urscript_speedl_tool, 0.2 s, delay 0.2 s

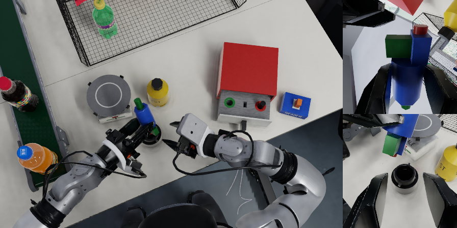R -3 792 190, -81 47 35, 42 5 91, 39. L -59 762 207, 68 19 71, -67 56 49, 32. Camera 941, 0 96 29, 100 0 0

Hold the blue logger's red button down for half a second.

speedl(in_tool([-0.001, 0.000, 0.001, 0.01, -0.01, 0.00]), a=5) # right
rq_move(130) # right
speedl(in_tool([-0.001, 0.000, 0.002, 0.01, 0.02, -2.07]), a=5) # left
rq_move(255) # left
